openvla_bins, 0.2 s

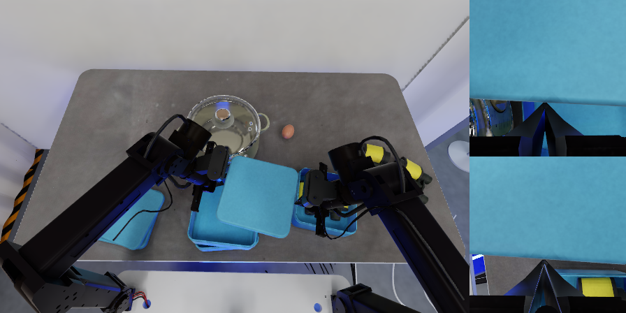R 163 119 618, -48 32 82, 21 -86 47, 0. L -40 70 639, 48 35 81, -21 93 -29, 0. Camera 795, 2 -46 -89

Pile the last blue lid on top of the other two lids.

107 127 124 129 128 129 0 107 128 126 127 129 129 0
